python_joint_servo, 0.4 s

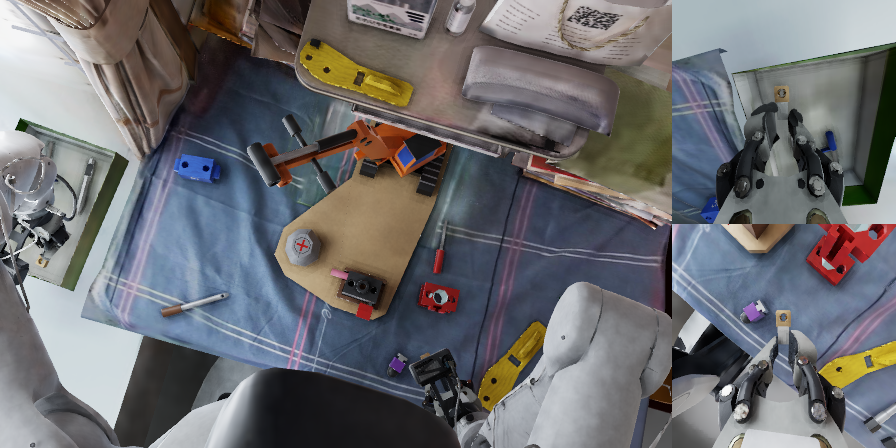R joints 8 -83 -97 -132 48 26 -67, 179 -186 54, 41 38 -83, 66 -76 -2, 13. L joints -16 -48 94 -72 141 21 37, 218 557 54, -41 7 -91, 20 98 -1, 13. Camera 218 8 1192, 16 4 -99, 27 -96 0
right.servo_j([0.139, -1.441, -1.691, -2.301, 0.841, 0.447, -1.177])
right.gripper.move(0.013)
left.servo_j([-0.272, -0.843, 1.645, -1.256, 2.466, 0.369, 0.649])
left.gripper.move(0.013)

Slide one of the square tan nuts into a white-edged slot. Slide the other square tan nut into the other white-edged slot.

right.servo_j([0.075, -1.357, -1.663, -2.265, 0.690, 0.553, -1.290])
right.gripper.move(0.000)
left.servo_j([-0.455, -0.831, 1.658, -1.394, 2.273, 0.239, 0.792])
left.gripper.move(0.000)
